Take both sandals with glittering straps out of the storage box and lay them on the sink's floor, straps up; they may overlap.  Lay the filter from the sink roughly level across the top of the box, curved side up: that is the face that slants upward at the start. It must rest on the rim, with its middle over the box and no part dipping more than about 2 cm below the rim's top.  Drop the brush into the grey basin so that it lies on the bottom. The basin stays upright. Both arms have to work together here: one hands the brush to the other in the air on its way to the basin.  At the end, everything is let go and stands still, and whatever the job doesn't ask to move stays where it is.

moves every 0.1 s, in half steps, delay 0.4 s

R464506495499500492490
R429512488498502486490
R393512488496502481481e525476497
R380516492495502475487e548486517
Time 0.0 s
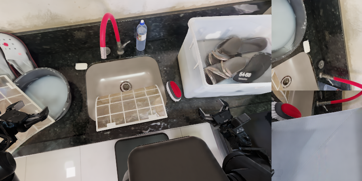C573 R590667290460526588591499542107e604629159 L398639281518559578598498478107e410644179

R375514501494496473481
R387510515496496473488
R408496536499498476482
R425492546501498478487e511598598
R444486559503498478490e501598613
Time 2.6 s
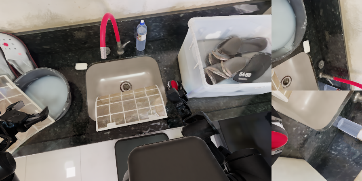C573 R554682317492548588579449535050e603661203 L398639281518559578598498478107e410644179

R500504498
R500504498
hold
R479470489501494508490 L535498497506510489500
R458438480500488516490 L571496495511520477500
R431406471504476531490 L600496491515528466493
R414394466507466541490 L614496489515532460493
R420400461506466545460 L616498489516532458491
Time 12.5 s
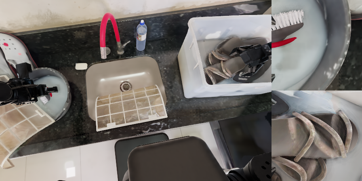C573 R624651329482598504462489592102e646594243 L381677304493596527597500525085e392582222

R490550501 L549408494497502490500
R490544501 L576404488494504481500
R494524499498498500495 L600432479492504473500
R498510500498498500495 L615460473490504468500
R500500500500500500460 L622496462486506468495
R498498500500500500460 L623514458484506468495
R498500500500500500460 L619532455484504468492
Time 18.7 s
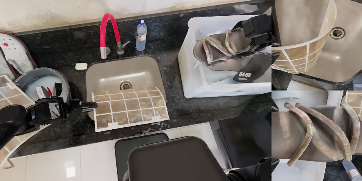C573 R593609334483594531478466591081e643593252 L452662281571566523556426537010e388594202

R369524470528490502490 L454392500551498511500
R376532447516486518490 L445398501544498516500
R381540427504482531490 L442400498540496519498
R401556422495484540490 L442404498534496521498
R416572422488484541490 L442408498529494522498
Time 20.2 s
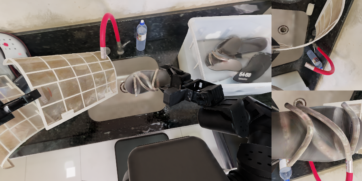C573 R525636308440559554498431573081e621639255 L421601280543558569582442497003e391604180

R492540497494500503490e488520468 L498478498e498480500
R498518498 L506488497e501488494
L506496497
L508494497
R500504500 L508492497
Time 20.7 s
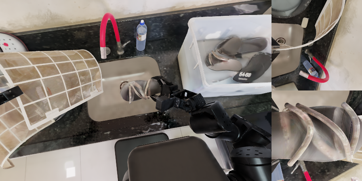C573 R518655305434556550504437577081e620651238 L414593280532563570588452503003e390599183

R500504500 L508492497
L506496499
L504498499
hold
hold
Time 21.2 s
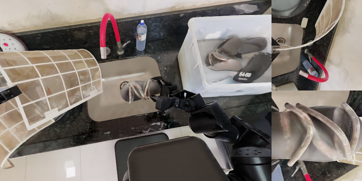C573 R518656305434557549505437578081e619652236 L414592280532563570588452503003e390597183

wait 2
R490534503498502502490
R479568507496502503490
R474608517490504499490
R472622529489506494490
R474624543488508486490
R476616557488510482490
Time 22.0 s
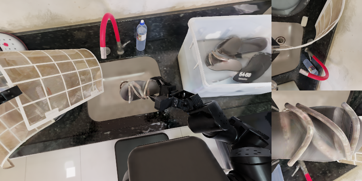C573 R517660306434556550506437578081e618653236 L414592279533563570587452502003e390597183

R477610568491510479490
R479608570491508477490
R479606570489508476490
R481606570489508476490
R478604562490506481490
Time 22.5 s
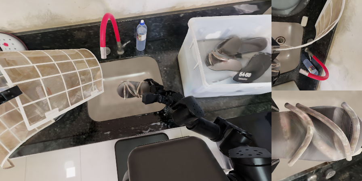C573 R511690316443567549506444583081e607658238 L414592279533563570587452502003e390597183

R476602555492506483490
R478596541490504485490
R477588533492502487490
R480568526493502491490
R484556516495502495490
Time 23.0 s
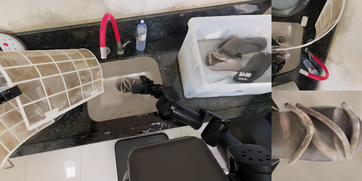C573 R507719331461580545502452588081e588660250 L414592279533563570587451502003e390597182

R486538512496500497490
R491532509
R495514507498500498522
R497502504500500500522e502488518
R497496504500500500520e508490515
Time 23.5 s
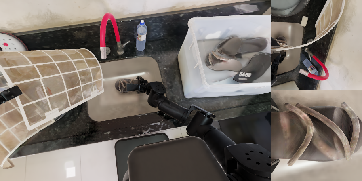C573 R503738337469586540500457591081e572658257 L414592279533563570587451502003e390597182

R505494507503498496506
R503496504
hold
hold
hold
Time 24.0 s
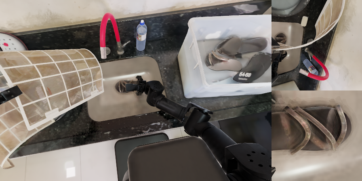C573 R502741338469587540500458591102e569656259 L414592279533563570587451502003e390597182

hold
hold
hold
R505478495499500504500
R510456489501498508500
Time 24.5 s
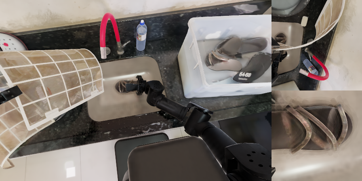C573 R502741338470587540499458591103e570656259 L414592279533563570587451502003e390597182

R515432480502498512500
R518418470502498514500
R514402459505496521500
R515394452507496523500
R512390441507496525500
R508386439506496527500
R505386436506496527500
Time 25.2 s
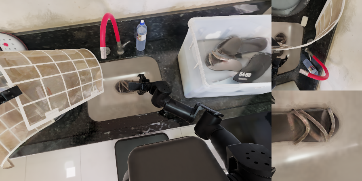C573 R504725334461582541502456590103e584658256 L414592279533563570587451502003e390597182

R505386434508498527500
R505384434508498527500
R507384434507498525500
R512382439507498521500
R514380441507496521500
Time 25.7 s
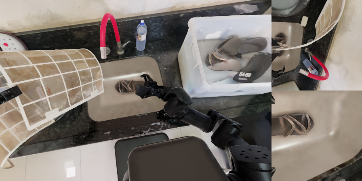C573 R505695321442568545510451587103e602658245 L414592279533563570587451502003e390597182

R523380451504494515500
R532380458501494510500
R546374474498492502500
R558374488497492496500
R571374512496494487500
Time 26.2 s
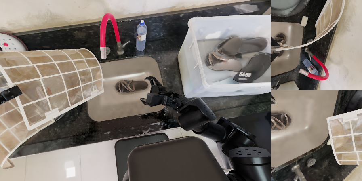C573 R507665306428552546517449584103e611656237 L414592279533563570587451502003e390597182

R578380523494494483500
R589384542495498477500
R598394551492500471500
R606408569492508467504
R610418579493516465500
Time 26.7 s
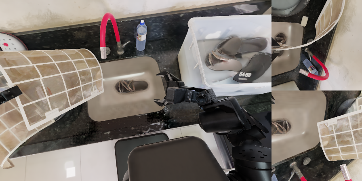C573 R521638299427560534507457590103e617647249 L414592279533563570587451502003e390597182

R612444582491526464500
R616460586490532466500
R618486580488534470500
R621504577488534472500e531418480
R621524563483526480500e533442468
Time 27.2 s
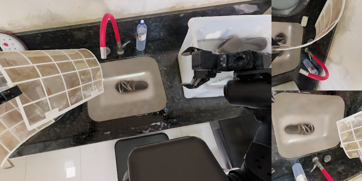C573 R545619311448581527500468595105e627617267 L414592279533563570587451502003e390597182

R626528553482520485500
R625546543478516495500
R619564534476514501500
R603586528479514507500
R587600526484514514500
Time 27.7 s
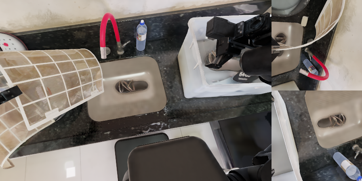C573 R574620329475594524516479596106e636597264 L414592279533563570587451502003e390597182

R566600519490516517500
R550596515494518517500
R531580510498514516500
R523566507498512512500
R514536502499506506500
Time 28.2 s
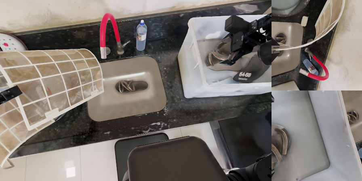C573 R598638337471595513527495596106e641598255 L414592279533563570587451502003e390597182

R508516499
R504502501
hold
hold
R500522500500504500500
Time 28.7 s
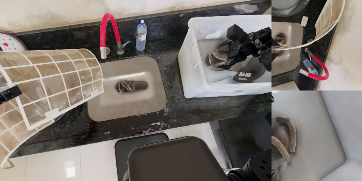C573 R604652339463592515536500593106e643600251 L414592279533563570587451502003e390597182

R498544502500506500500
R496550497498506500500
R495546495498506500500
R497528496498502500496
R497512496
R496502499500500500460
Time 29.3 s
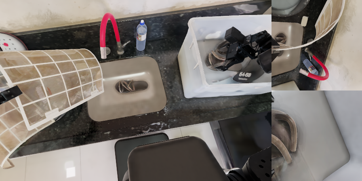C573 R604657340463591517538499592106e643601251 L414592279533563570587451502003e390597182

R498502500500500500460
R496502499500500502460
R496500499500498502460
R498500500500500500460
hold
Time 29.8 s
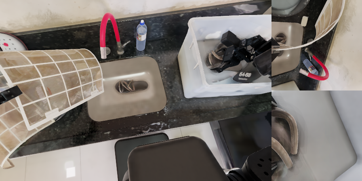C573 R604661340464592517541499591095e643602251 L414592279533563570587451502003e390597182

hold
hold
hold
R494470497500502502490
R491442495502504502490
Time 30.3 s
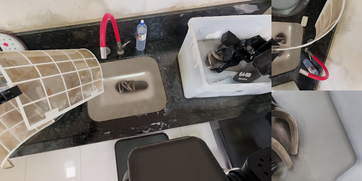C573 R603661340463591517540499592095e643602251 L414592279533563570587451502003e390597182

R473400490504504503490
R462378485504504501490
R440368480504500499490
R427372474503496496490
R409380474501488494490
R402388475499482494490
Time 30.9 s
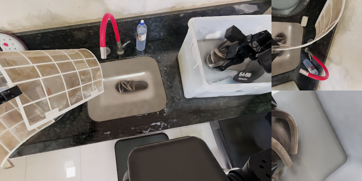C573 R600650337463592517544501590095e643599252 L414592279533563570587451502003e390597182

R391394485501470496490
R389398497502464498490
R384414505508456503490
R382428508515448508490
R380450492520448515490e468486530
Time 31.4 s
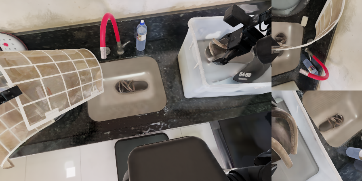C573 R584625330467594512539502592095e637595261 L414592279533563570587451502003e390597182

R378464480526452518490e477498519
R382486460534462521490
R380512444537468525490
R402548434533478525490
R418568436529488526490
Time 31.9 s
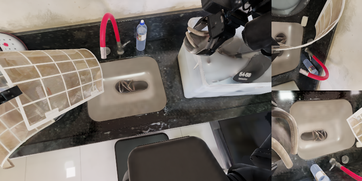C573 R552606329458590506497492600095e625590275 L414592279533563570587451502003e390597182

R437586441521500523490
R449596443517506522490
R453608447515508520490
R455620447511512520490
R456632454506516517490e490608442
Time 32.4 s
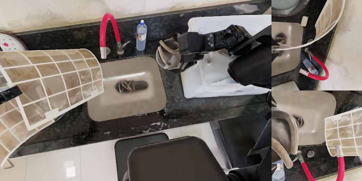C573 R527610319439576522484460590095e625602275 L414592279533563570587451502003e390597182

R457642456500516516490
R456650464494518511490
R459652474491520507490
R459648490487520504490
R460646501484520500490
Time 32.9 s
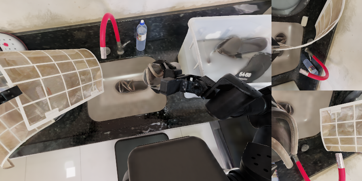C573 R516634311430557544504442582095e625626264 L414592279533563570587451502003e390597182

R462642513480522497490
R461636519480522495490
R462632529479520493490
R462632531477518493490
R467628538477518493490
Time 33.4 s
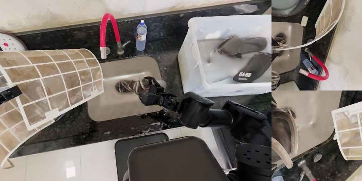C573 R505672310437555555525448582095e614647254 L414592279533563570587451502003e390597182

R470628540477516491490
R474622543479514491490
R474618543481512491490e414508513
R479608538483508492490
R483596534485506494490
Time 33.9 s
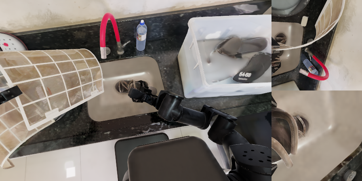C573 R498706318451569553537462585095e595657252 L414592279533563570587451502003e390597182

R490576531490504497490
R493562523492502497490
R496544516494500497490
R496532514
R497514510498500500514
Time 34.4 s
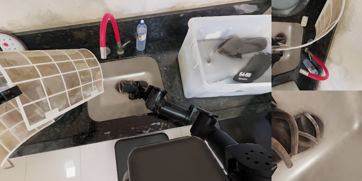C573 R493734326460580545541472587095e576659256 L414592279533563570587451502003e390597182

R499504504498500500512e500490516
R500498502500500500511e506490515
R505496509502498498505
R503498504
hold
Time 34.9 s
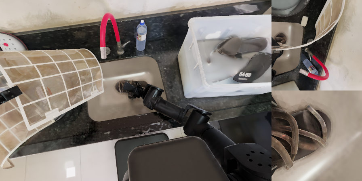C573 R492743329461582542542475587099e568657258 L414592279533563570587451502003e390597182

hold
hold
hold
hold
hold
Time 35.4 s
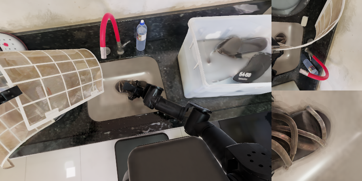C573 R492743329461582542541475588107e569656260 L414592279533563570587451502003e390597182

R505480493502502500500
R512462485502504502500
R518438474503504508500
R524426469503506510500
R531414464504508517500
R534406460505510523500
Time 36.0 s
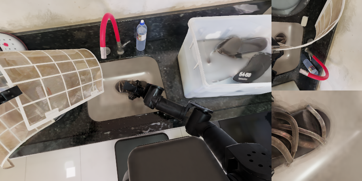C573 R493740329462582543542474587107e572656259 L414592279533563570587451502003e390597182

R547400454506514529500
R551396448505516535500
R566402444507518541500 Le501490492
R574408441508520545500 Le501490490
R592428434509520542500
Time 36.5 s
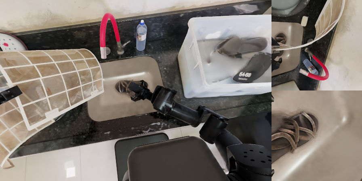C573 R499718322453573550552477582107e590659250 L414592279533563570587451502003e390597182

R600442431507520537500
R611462426506518527500 L527518481505508491498
R615472425508516519500 L554538461507516479498
R617482425506512513500 L576560442508524469498
R616488429505510511500 L592566434511530463498
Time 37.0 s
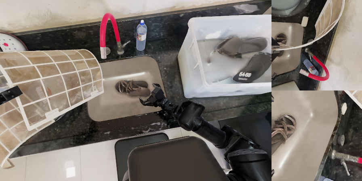C573 R515691311439546565570493571107e615656225 L414592279533563570587452502003e390597181

R620492433503510506500 L602564433512532459498e545572433
R622494434503508504500e540398427 L607556438512532457498e550576444
R621496438504506503500e526404429 L612542450512530455498
R623496442504508501500 L618528463512528453498
R609494452502506500500 L622494490514524453498
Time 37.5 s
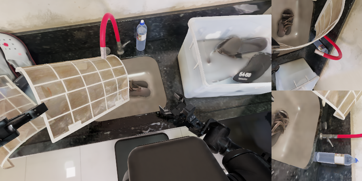C573 R542679296441527576579500562107e635635201 L432604268561545565571432481003e396610170

R598494459502504500500 L624468511514522455498
R579494470 L614446536511516465498e481504540
R563498478500502500500 L602434550508510473498e454472556
R534500486e494488481 L600436554504506482498
R515506494e494498487 L602440554504506488498
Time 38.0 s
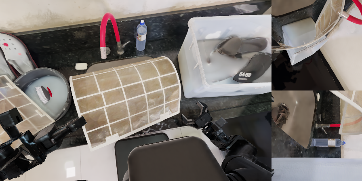C573 R569674285443518580581500558107e640615187 L462609261586507550532415458003e405628166

R504502499 L599454544503506496498
L596468535500506500498
L595478529
L598490525499504506498
L618502526498504512498e564264654
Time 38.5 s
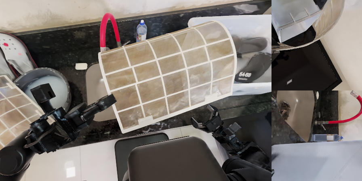C573 R579673281444517581582500557107e640609183 L485593274588486546512413452003e396622181

L640508521496508512498
L652506512497508506498
L652504510498506502498e598482673
L655506505498504498498e604526671
L650502508497500490498
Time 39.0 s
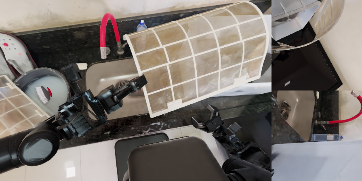C573 R580673281444518581582500557107e640609183 L510586286587488547513413453004e396566214

L651508502497498490498
L651512502497494490498e657576626
L632520497495492489498e648590599
L609526497492488487498
L572526493493488491498
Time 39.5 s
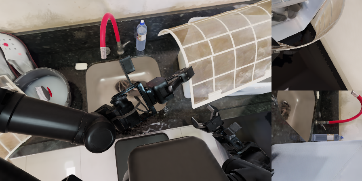C573 R580673281444518581582500557107e640609183 L544588293585491551518413454004e424560253

L548522490493492493498
L523522493495496493498e528564518
L513522490497502494498e506570515
L505534495495502495498
L504530497497502494498
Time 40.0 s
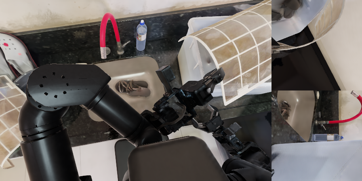C573 R580673281444518581582500557107e640609183 L568595296578490562522411459004e456573271

L505520495499502492498e499560508
L505522493497502494498
L505514495497502496498
L507504495
L507502495
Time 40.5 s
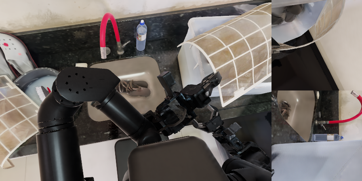C573 R580673281444518581582500557107e640609183 L570603296577490563522411459004e459583274

L507502493495500495498e502522502
L507502493495500495498e500522502
L505502495497502496498
L505500495
L505500495
